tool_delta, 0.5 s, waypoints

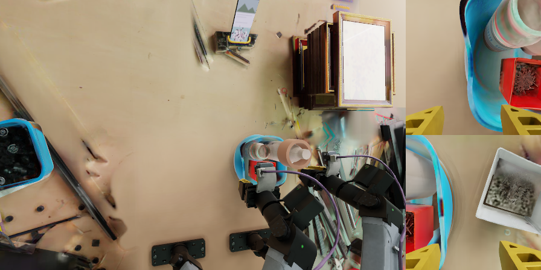R 528 591 -127, -17 93 32, 99 17 3, 44. L 294 563 -150, 5 94 35, 100 -7 6, 42. Camera 723, 23 97 0, 97 -23 0

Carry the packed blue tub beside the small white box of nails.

R463508435504499496514 L468463439505500499516
